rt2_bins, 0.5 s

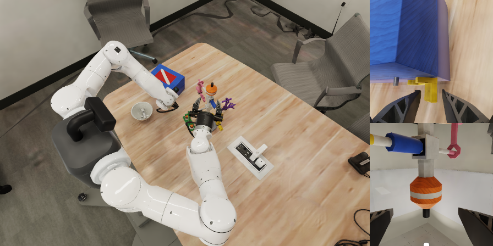R 500 -32 335, 76 65 0, -65 76 0, 76. L 455 261 61, 33 48 -81, 28 -87 -40, 24. Camera 44 -447 1146, 31 41 -86, 79 -61 0

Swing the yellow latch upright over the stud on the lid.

0 128 128 128 128 128 128 19 126 141 135 114 122 128 182
